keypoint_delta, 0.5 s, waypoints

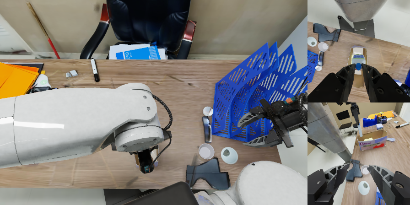R 274 534 146, -73 65 -22, -8 25 97, 53. L -29 541 109, 1 100 0, -98 0 -22, 14. Camera 770, 0 90 43, 100 0 0

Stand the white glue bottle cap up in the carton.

R605543407609590543598555538 L506499487512501509484501501
